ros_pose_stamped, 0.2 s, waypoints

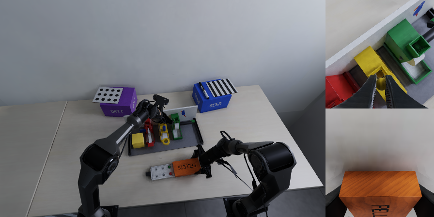R 207 -141 16, -5 50 -86, -100 -10 0, 72. L 418 17 159, 39 -26 -88, -55 -84 0, 12. Camera -77 17 874, 62 -1 -79, -6 -100 -3
right_pose: {position: {x: 0.2072, y: -0.1408, z: 0.0163}, orientation: {x: -0.715, y: 0.648, z: 0.193, w: 0.177}}
right_gripper: {position: 0.0717}
left_pose: {position: {x: 0.4185, y: 0.0174, z: 0.1589}, orientation: {x: 0.931, y: -0.276, z: 0.230, w: 0.070}}
left_gripper: {position: 0.0124}

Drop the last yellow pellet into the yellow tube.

right_pose: {position: {x: 0.2110, y: -0.1415, z: 0.0171}, orientation: {x: -0.700, y: 0.664, z: 0.191, w: 0.179}}
right_gripper: {position: 0.0430}
left_pose: {position: {x: 0.4259, y: 0.0155, z: 0.1402}, orientation: {x: 0.926, y: -0.286, z: 0.236, w: 0.067}}
left_gripper: {position: 0.0080}
